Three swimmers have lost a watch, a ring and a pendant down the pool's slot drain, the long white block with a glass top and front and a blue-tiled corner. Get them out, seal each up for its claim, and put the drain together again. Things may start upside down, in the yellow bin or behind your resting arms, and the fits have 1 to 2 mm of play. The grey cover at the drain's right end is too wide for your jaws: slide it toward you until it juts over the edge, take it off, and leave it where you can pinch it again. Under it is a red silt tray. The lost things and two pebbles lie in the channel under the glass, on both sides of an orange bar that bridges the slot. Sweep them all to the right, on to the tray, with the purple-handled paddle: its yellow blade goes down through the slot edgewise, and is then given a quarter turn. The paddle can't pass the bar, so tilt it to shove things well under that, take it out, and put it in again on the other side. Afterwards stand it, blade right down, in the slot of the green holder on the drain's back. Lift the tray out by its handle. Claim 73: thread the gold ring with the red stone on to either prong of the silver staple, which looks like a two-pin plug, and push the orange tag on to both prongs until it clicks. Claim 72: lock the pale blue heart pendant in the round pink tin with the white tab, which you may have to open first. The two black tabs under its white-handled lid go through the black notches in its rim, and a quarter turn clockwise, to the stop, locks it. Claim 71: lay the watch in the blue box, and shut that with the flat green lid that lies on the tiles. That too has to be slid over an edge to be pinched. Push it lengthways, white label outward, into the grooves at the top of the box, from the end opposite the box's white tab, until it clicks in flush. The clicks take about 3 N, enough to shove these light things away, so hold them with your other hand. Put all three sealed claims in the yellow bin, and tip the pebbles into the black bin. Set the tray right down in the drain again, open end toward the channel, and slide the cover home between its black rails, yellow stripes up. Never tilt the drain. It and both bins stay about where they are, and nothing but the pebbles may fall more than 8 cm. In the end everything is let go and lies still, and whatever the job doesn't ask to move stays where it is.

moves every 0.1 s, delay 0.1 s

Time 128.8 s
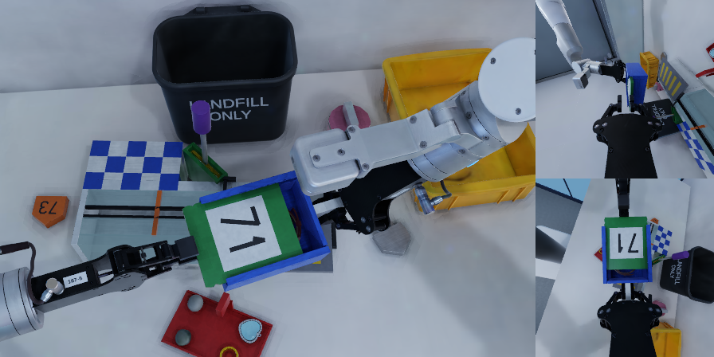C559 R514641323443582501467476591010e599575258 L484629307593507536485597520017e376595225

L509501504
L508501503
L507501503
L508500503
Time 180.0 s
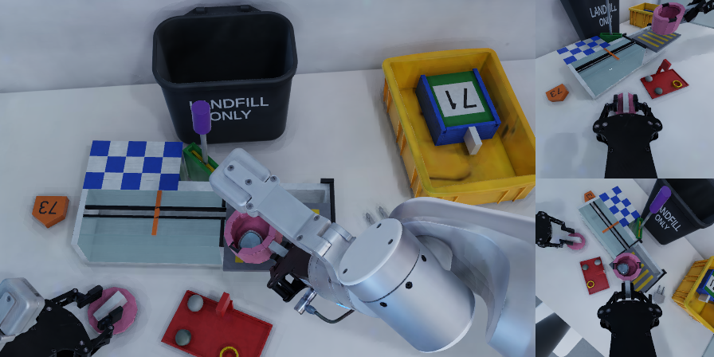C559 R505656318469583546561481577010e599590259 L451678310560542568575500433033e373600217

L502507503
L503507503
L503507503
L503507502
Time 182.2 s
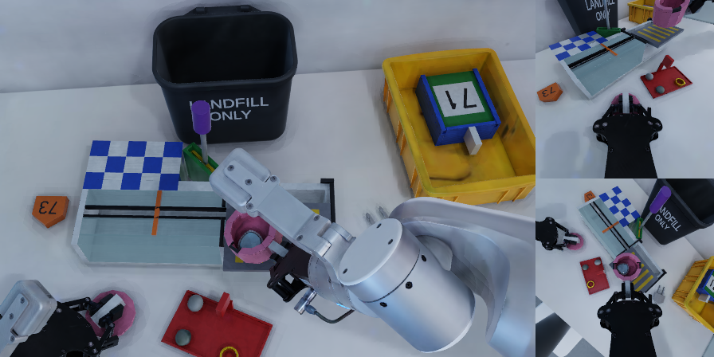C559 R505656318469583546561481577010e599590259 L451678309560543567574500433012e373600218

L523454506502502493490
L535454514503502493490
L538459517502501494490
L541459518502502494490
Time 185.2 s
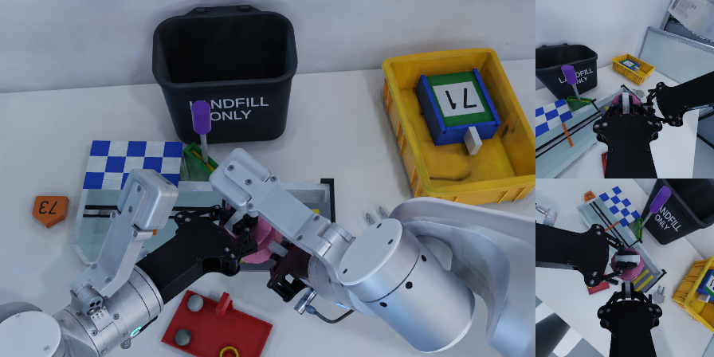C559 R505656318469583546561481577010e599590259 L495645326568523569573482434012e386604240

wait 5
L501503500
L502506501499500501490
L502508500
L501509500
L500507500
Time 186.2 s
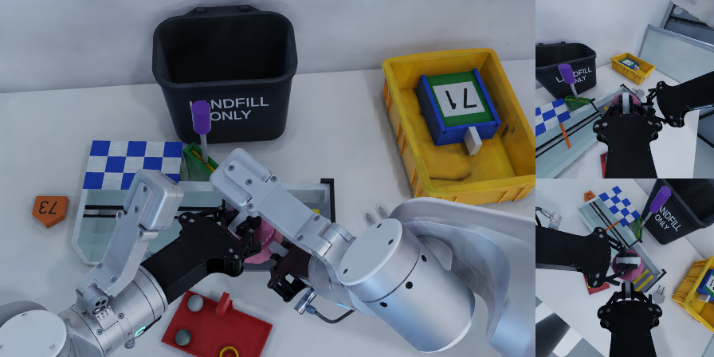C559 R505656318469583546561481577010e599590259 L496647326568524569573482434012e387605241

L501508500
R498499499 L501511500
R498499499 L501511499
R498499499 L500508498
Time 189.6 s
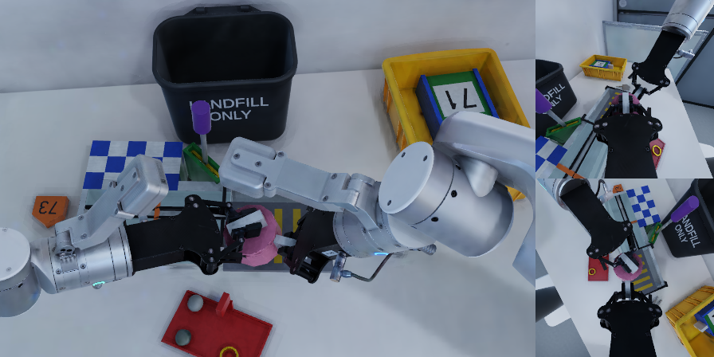C559 R506655321457587522527490596010e597581260 L497649324594519528529494405012e392604247

R503499509495485499490 L502501500504511501490
R502499509495485499490 L502501500503511501490
R502500507498491499490 L502502501502506501490
R501500507498491500490 L502502501502506501490
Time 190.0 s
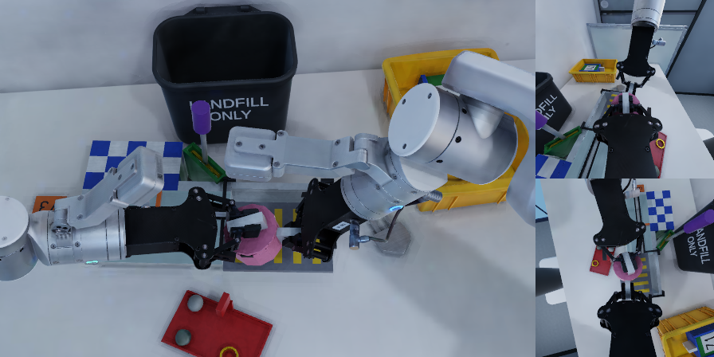C559 R507655324454589506505496600010e591577264 L497649324597518515515499401012e396605251

R501500506496487500490 L502502498503509501490
R501500506497492499490 L502502500502506501490
R500501506497492499490 L502502500501505501490
R500501505496488500490 L502502498502508501490
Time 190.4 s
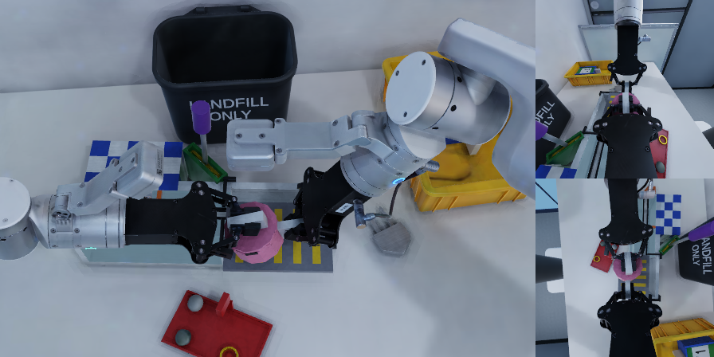C559 R507654325455589495489500599010e586576267 L498648323598518505505502400012e400605254

R500501505498493500490 L501503500502505500490
R500502503 L501504500
R501502500 L502504498
R501502500 L502503498
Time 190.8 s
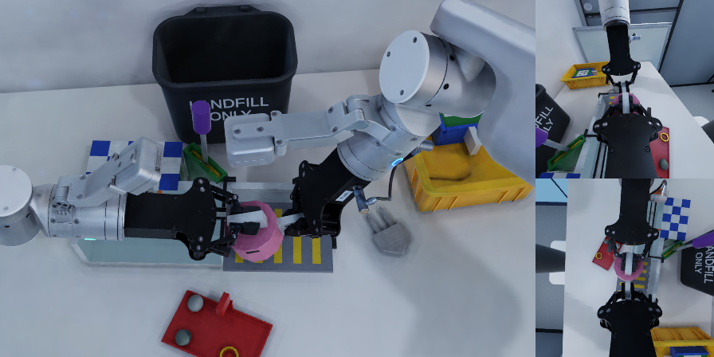C559 R507654326456589492485501599011e583577268 L497648324598518503503503400012e402606255

L502503497
L502503497
L502503497
L502502498
L502502498
L502502498
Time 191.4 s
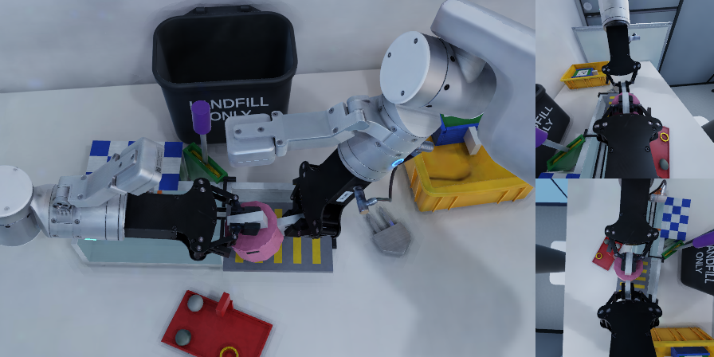C559 R507655326455589492485501599011e583577268 L498649324598518503503503400012e402606255

L502502498
L502502498
L501501498
L501501498
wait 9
L501500499499500501517
L501500499500500501517
L500500499500500500514
L497500503
L496501503
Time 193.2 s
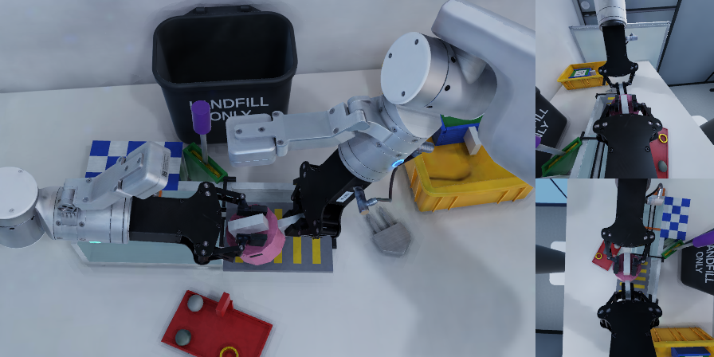C559 R507655326455589492485501599010e584577268 L499649323598519502502503400027e401605254

L496501503
L496501503
R508505503499505501491 L489489502
R516510506498510502491 L482478502
R527504513497516503491 L481477502498494506500
R532494519497519503490 L486483500496490511500
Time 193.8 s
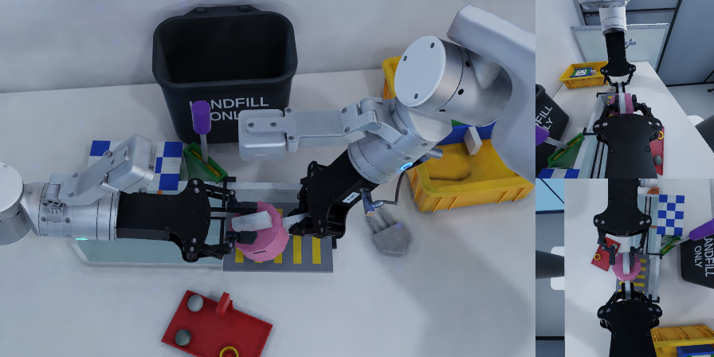C559 R511656328451587495497504600010e587578267 L495645323597523505505500400028e398602253

R522493513498512502491 L491488499498493507500
R520489512500509501491 L493491499499494505500
R523483515500511501491 L493496500497492507500
R529478520500513502491 L493494499497492508500
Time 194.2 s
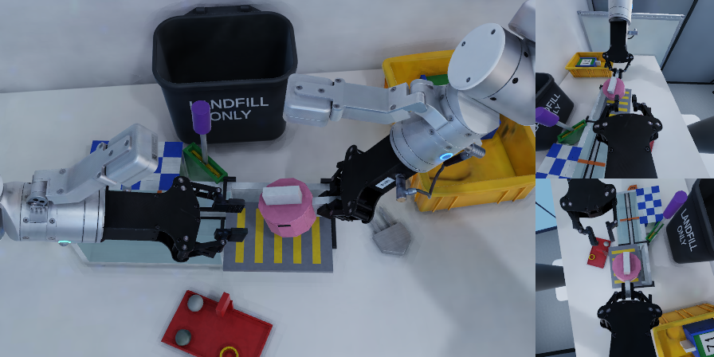C559 R519650333448585502513506599010e592578264 L492643321593534513515496401028e391596248

R520486513500509501491 L495493500499495504500
R522487511501508500491 L496496499499495504500
R525483513501509500491 L495500499497492507500
R530478517501511500491 L495499497496491507500
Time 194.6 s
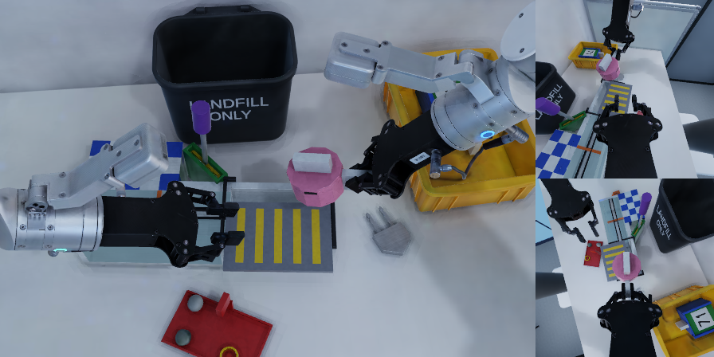C559 R528644338447585509525506597010e596576260 L491644320588544520524494403028e388592245

R521485512501507500491 L496496499498494504500
R523487511501507499491 L496499498498494504500
R528486512501510499491 L496501498497492506500
R535482515502512499491 L496502496496492507500
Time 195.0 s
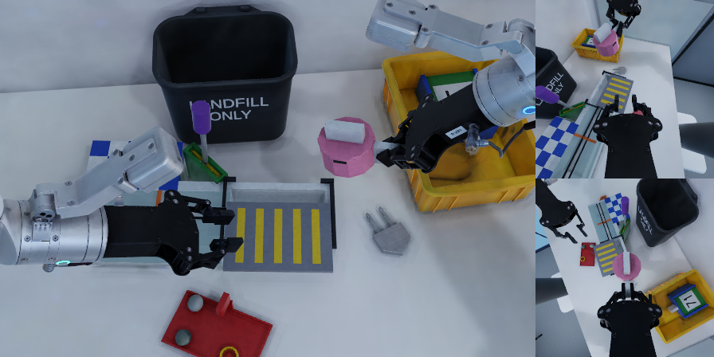C559 R536637342449584516536505593010e599574258 L490646319582552526534492406028e386589243

R524488510502508499491 L497498498498494504500
R526491511502508498491 L498500498498494504500e497501495
R532493512502510496491 L497503497497491506500
R539492515503513496491 L499504495496491506500
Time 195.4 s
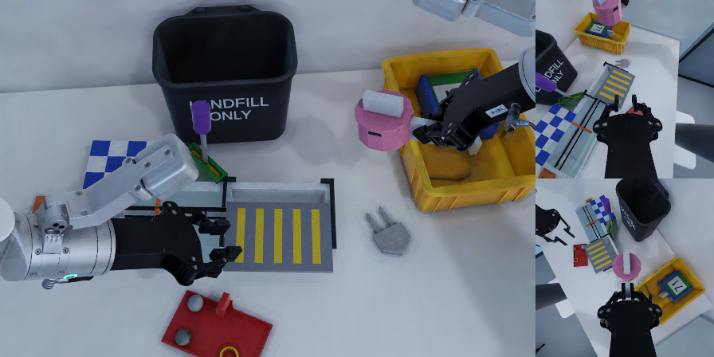C559 R549632347454585526549500587010e602572254 L490649316573561531546491412028e385588242

R526495509502509497491 L499501497498495504500
R525504508501509496491 L499500498498493504500
R530512511502511493491 L499503496496490506500
R532514511502511493491 L501503493496492506500
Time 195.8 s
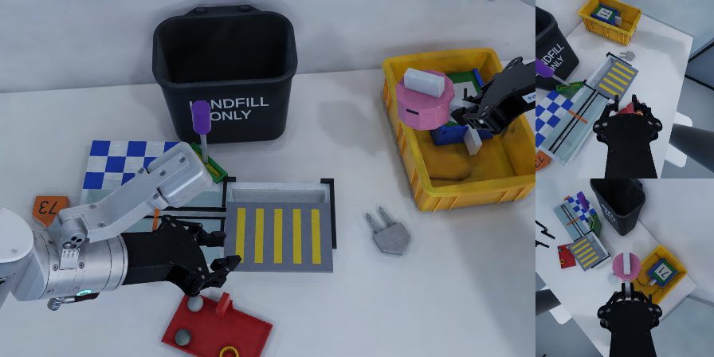C559 R559632351464587534561494579010e604573253 L489652314563569535556490418028e386588242

R525524508500510493491e502512502 L501502493497492505500
R521533509499510491491e498515506 L500503493496491506500
R518538508498510491491 L500504491496491506500
R513539508497508491491 L500503491497491506500
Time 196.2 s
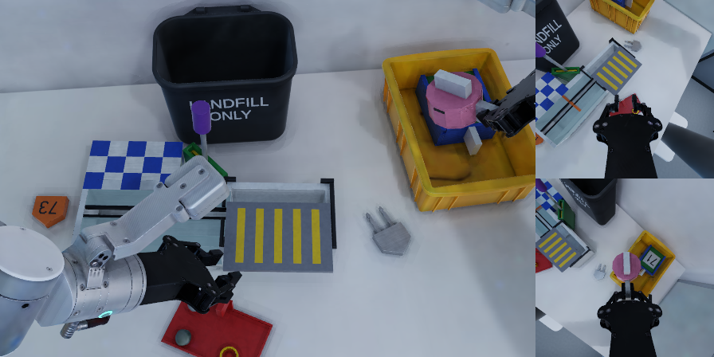C559 R566641355477590538569487571010e603576254 L488654311553576538566491426028e387588244

R509540507496507491491 L499503489496491505500
R507541507496507490491 L499503488496491505500
R506528503497505493491 L499500494498494503500
R504529502495504494491 L498501489498493504500
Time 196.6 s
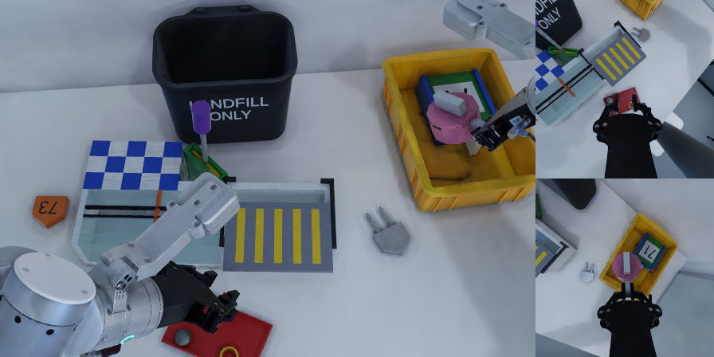C559 R568654358490593535573483566010e597580260 L488657306543581539575492434028e389587246

R505533504493506492491 L493504483496488506500
R503531502493505492491 L497503482497492505500e503503504
R502525501496502495491 L496505485498493504500e502506502
R505521500498501497491 L494508485498492504500
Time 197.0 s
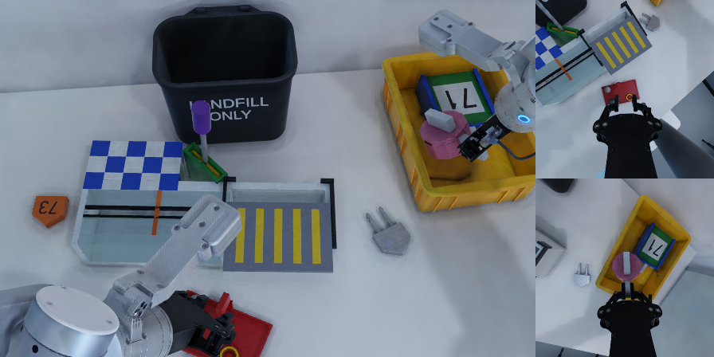C559 R568664359498596529575482563010e590584265 L484660299529586541585496447028e390588248

R506520499498501498491 L495508484498493503500
R506516499 L496507487499495503500
R505515499 L497507493499497502500
R505514499e495500502 L499507496500498501500
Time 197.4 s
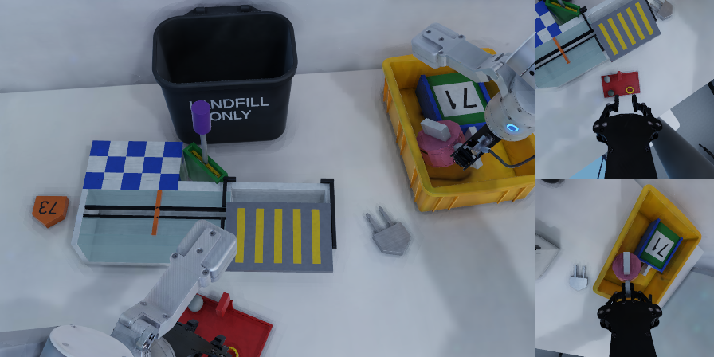C559 R568669359499596528576482563010e588585267 L483663295524588541588499452028e391589248

R504512499e495498502 L498507499
R507508500500501497491 L498506498500498500500
R506507501 L498506499
R505510499 L498506499499498501500
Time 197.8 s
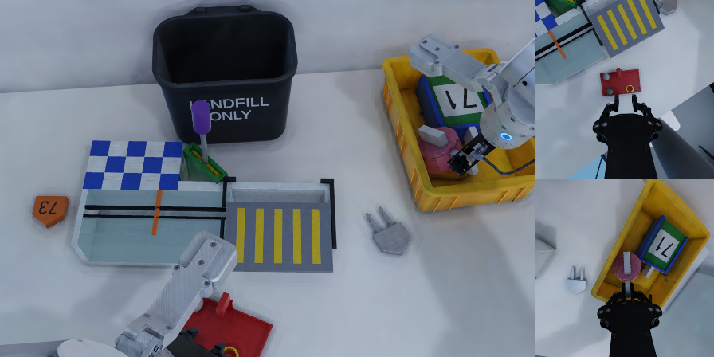C559 R568673359500596528576482563010e587586267 L482666294523588542589499454028e392591249

R505510499 L498505499
R505506499 L498502501e500506499
R505503499 L498500502e499505498
R504502499 L498498503
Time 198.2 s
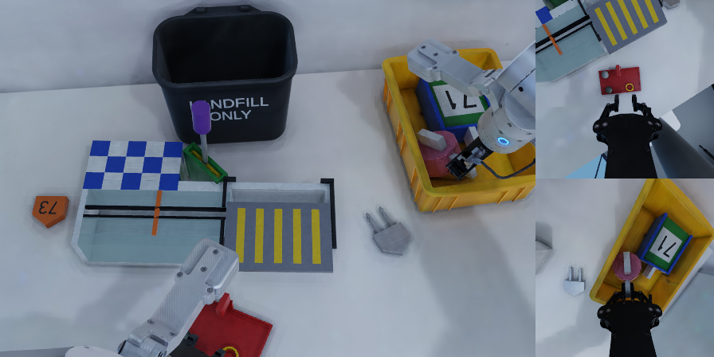C559 R568674359500596528576482563010e587587267 L483668293522589541589499454028e392592249

R504502499 L498498503
R504503499 L497498503
R505503499 L497498503
R505503499 L498498503
R505502499 L498498503
R505502499 L498498503
R505502499 L498498503
R505502499 L498498503
R505502499 L498499503
R504502499 L498499502
R504502499
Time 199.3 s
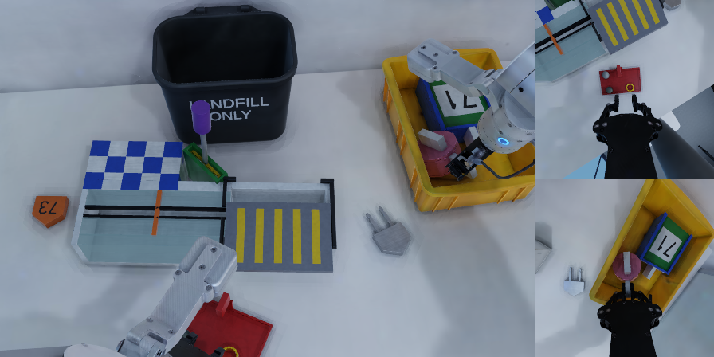C559 R569674359500596528576482562010e587587267 L482667293522588541589499455028e392592249

R503502499
R503502499
R503502499
R502502499
R502502499
R502502499
R502502499
R502502499
R502502499
R502502499
R502502499
R502502499
R501502499
R501501499
hold
R501501499500500500514
R500501499500500500512
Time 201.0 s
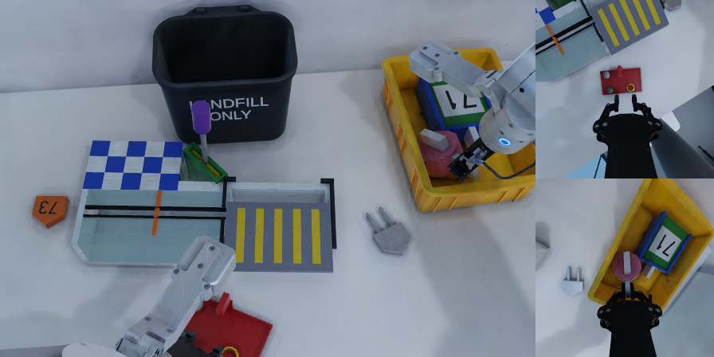C559 R570675359501596528576481562011e587587267 L482667294521588541589499455028e392592249

R498500500500500500510
R495497502
R495496502
R496496502
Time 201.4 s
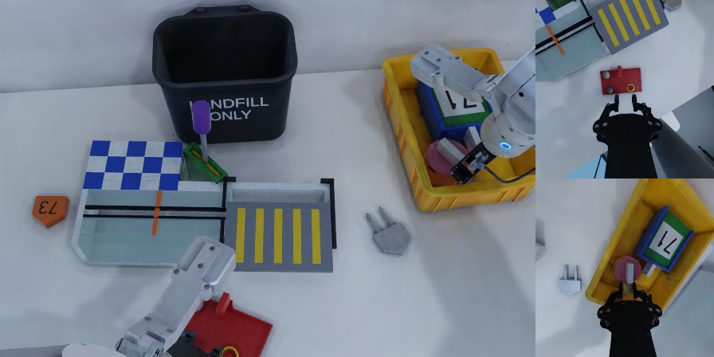C559 R570676359502596527576481562020e588586267 L482667294521588541589499455028e392593249

R495496502
R495483502 L503505501
R495470502 L506511502
R494460503502499502500 L510517502498500501500
R493458502503499502500 L512520501497500502500
R485469493509499506500 L512519502
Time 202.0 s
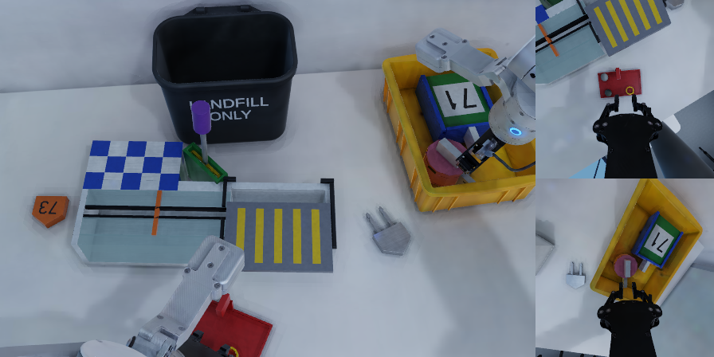C559 R569664358501595530576480561020e594584262 L485673295520589541589500455028e396595252

R476479486515500511500 L511518502498500501500
R474494474514500513500 L507516501
R475504469512500513500e539513465 L506514500
R480506475507500510500e525507475 L503511499
